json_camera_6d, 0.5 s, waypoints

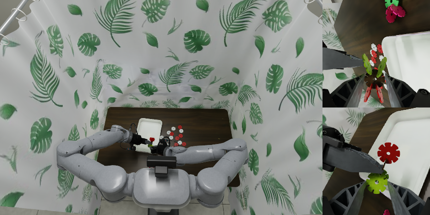R -60 263 1247, -64 -5 77, 77 -2 64, 31. L -75 237 1268, 82 31 49, -54 10 84, 31. Camera 1320, -1 -52 -85
{"right": {"position": [-0.060, 0.263, 1.247], "rotation": [0.019, -0.999, -0.050, 0.768, -0.018, 0.640], "gripper": 0.031}, "left": {"position": [-0.075, 0.237, 1.268], "rotation": [-0.214, 0.945, -0.248, -0.537, 0.098, 0.838], "gripper": 0.031}}

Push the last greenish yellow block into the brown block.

{"right": {"position": [-0.061, 0.258, 1.250], "rotation": [0.021, -0.998, -0.057, 0.770, -0.020, 0.637], "gripper": 0.024}, "left": {"position": [-0.074, 0.238, 1.267], "rotation": [-0.215, 0.944, -0.249, -0.534, 0.100, 0.840], "gripper": 0.024}}
